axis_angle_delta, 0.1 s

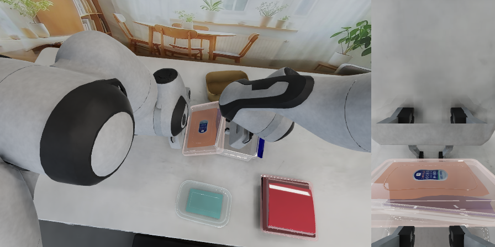R 543 -86 80, 0 41 -91, 100 0 0, 33. L 541 65 12, 0 -18 -98, 100 0 0, 35. Camera 137 2 768, 49 7 -87, 16 -99 1

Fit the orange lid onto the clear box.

right position: -0.1 0.5 -0.2; rotation: -0.17 0.12 0.98 0.3; gripper: 3.5
left position: 0.1 -0.3 0.3; rotation: 0.90 -0.15 0.40 0.8; gripper: 3.5
